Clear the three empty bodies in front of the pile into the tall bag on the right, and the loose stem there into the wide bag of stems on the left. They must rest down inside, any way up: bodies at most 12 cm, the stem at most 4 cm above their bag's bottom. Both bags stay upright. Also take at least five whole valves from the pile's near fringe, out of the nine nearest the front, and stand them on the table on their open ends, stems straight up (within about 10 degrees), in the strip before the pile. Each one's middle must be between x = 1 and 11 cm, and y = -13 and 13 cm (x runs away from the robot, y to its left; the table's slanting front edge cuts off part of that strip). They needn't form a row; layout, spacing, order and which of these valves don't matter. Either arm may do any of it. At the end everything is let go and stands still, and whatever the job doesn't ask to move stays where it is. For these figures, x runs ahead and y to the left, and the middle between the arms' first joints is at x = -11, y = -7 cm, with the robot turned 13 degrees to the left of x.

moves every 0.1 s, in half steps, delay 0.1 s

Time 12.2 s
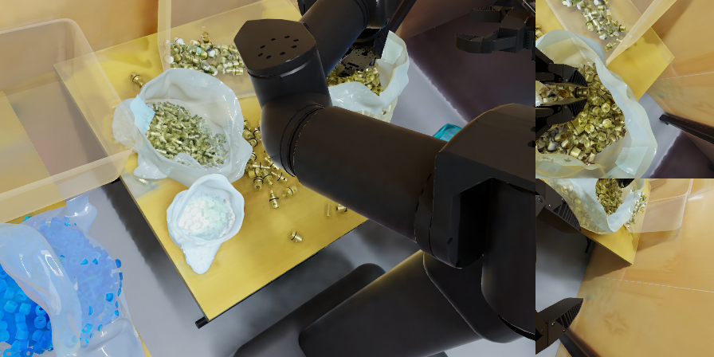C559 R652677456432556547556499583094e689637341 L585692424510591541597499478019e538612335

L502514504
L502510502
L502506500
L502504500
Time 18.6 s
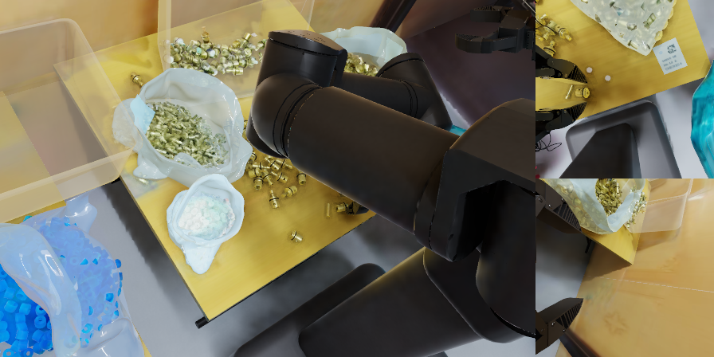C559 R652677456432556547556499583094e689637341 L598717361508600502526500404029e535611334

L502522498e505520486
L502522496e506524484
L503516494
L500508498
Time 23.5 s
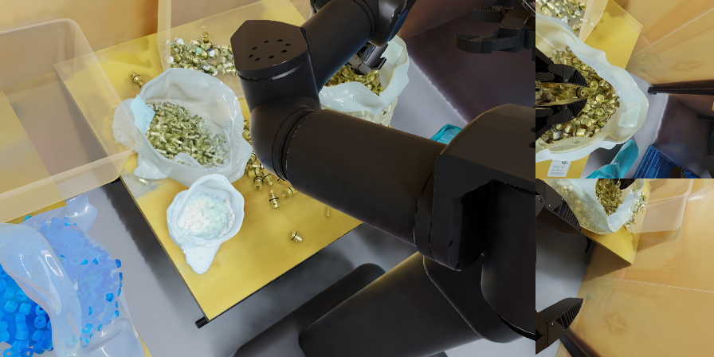C559 R652677456432556547556499583094e689637341 L594688425529584546584500446018e535612333

L506518503
L506518501
L504518500
L504518502
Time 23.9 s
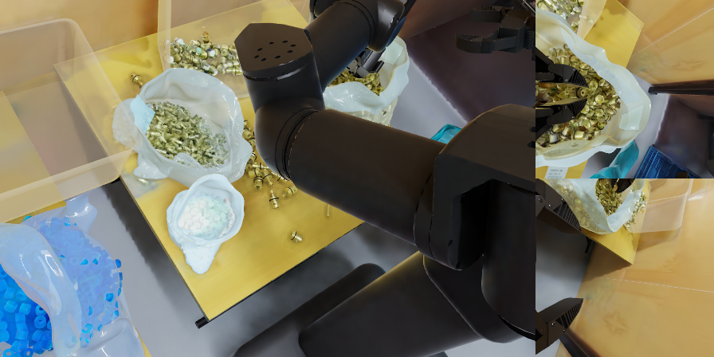C559 R652677456432556547556499583094e689637341 L595691426529584546584500446019e536612333

L506518501
L506512501
L504508498
L502504498
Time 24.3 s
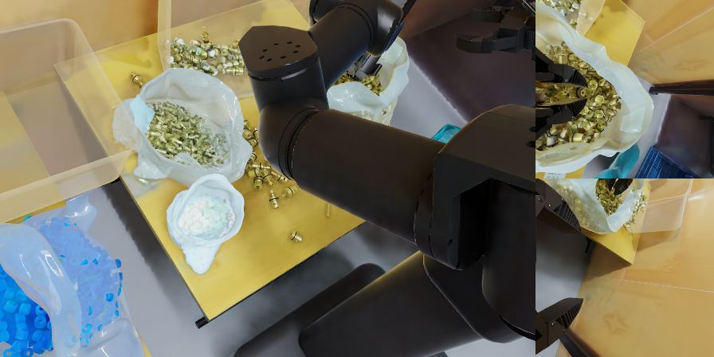C559 R652677456432556547556499583094e689637341 L595693427529584546584500446019e537613333

L502502498
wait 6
L500500500500500500514
L500500500500500500512
L500500500500500500509
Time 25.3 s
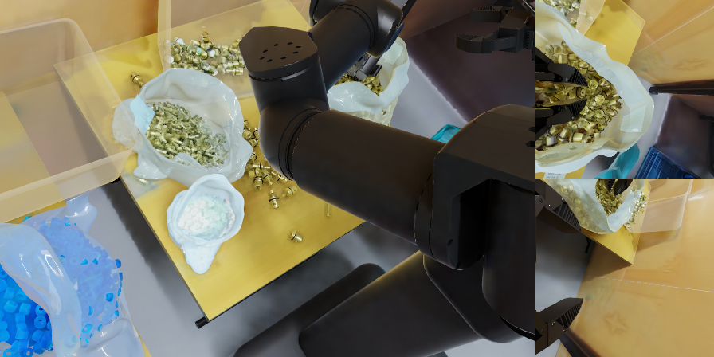C559 R652677456432556547556499583094e689637341 L595693427529584546584500446023e537613333

hold
L499478494
L495458489
L484428482
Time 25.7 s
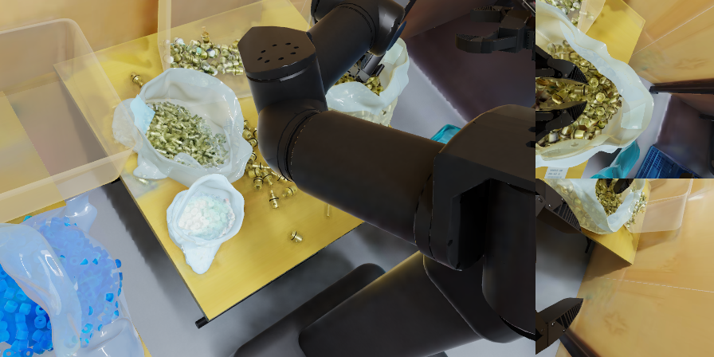C559 R652677456432556547556499583094e689637341 L596691425530584545584499446029e536613333

L476406474500500502500
L477424464496504504500
L482450458493506505500
L479482450489504509500
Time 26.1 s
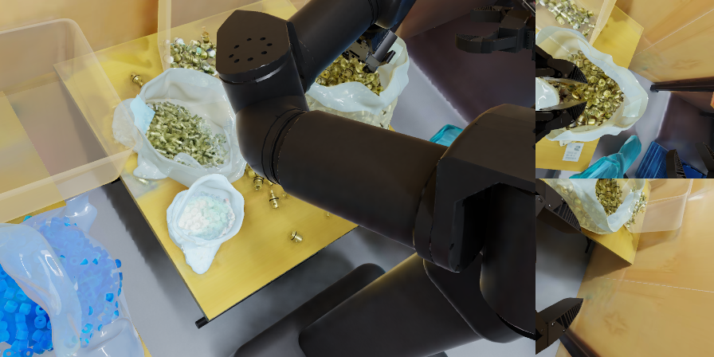C559 R652677456432556547556499583094e689637341 L592677418529586542583499445029e529610331

L483496450489506509500
L483504448489506509500e480480500
L481504448487506511500e478474502
L477504450487508513500
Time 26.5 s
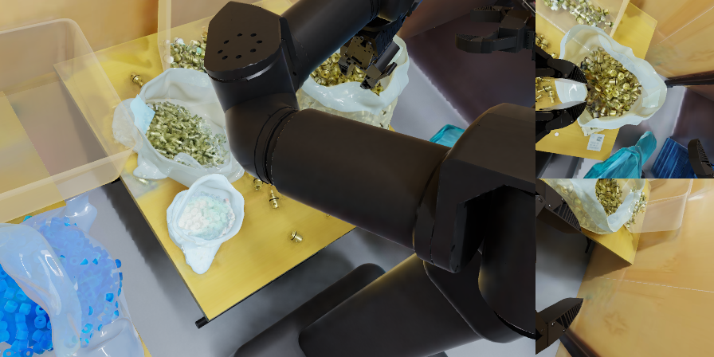C559 R652677456432556547556499583094e689637341 L590677406525591533581499441029e526608330

L479504448489508511500
L481508446489508509500
L481510446489510509500e478468502
L483514446489514509500e473460505
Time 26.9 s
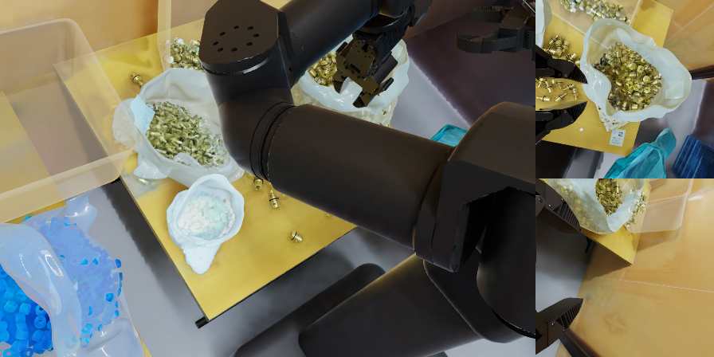C559 R652677456432556547556499583094e689637341 L587678395520595523577499437029e524605330

L473514451493516513500
L479516450493518511500
L483518448493520509500e480466500
L481520450495522508500e476458502
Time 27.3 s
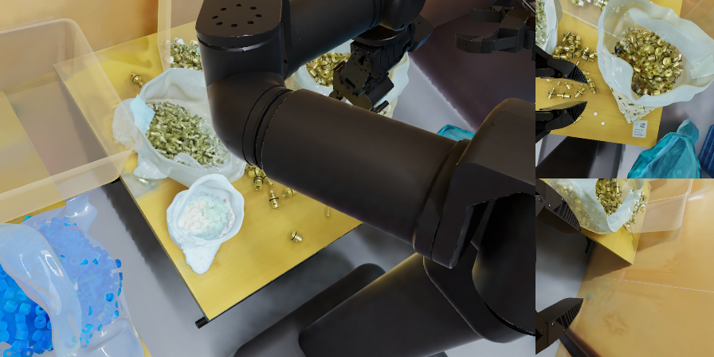C559 R652677456432556547556499583094e689637341 L584682384516598514569499428029e520600330

L477524452495524508500
L479528452495528508500
L485528452497530508500
L483530452497532506500
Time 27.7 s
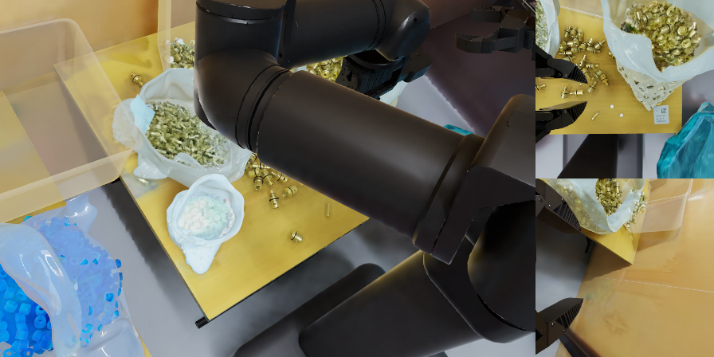C559 R652677456432556547556499583094e689637341 L580687374514599508554499416029e516594330

L485532452498532504500e486468501
L480534454500534504500
L480534456500536504500
L480536454499534506500
